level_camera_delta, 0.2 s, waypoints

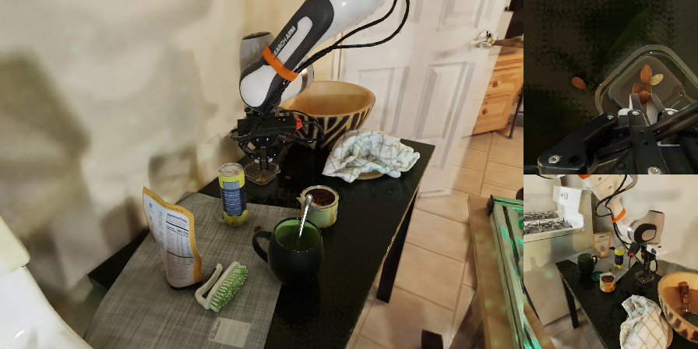R -18 496 807, 1 100 1, -100 1 -5, 13. Camera 540, -3 55 84, 100 5 0

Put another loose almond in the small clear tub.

R494508502498498501487
